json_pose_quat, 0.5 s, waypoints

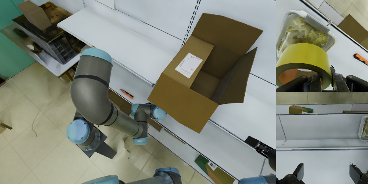R 376 -366 635, 48 0 -88, 1 100 1, 87. L 477 124 203, 44 35 -83, -61 79 1, 19. Camera 51 -58 1172, 39 30 -87, 61 -79 0
{"right": {"position": [0.376, -0.366, 0.635], "rotation": [0.250, 0.008, 0.968, 0.004], "gripper": 0.087}, "left": {"position": [0.477, 0.124, 0.203], "rotation": [0.278, -0.308, 0.905, 0.098], "gripper": 0.019}}

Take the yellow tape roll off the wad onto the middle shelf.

{"left": {"position": [0.559, 0.299, 0.114], "rotation": [0.254, -0.480, 0.826, 0.150], "gripper": 0.000}}
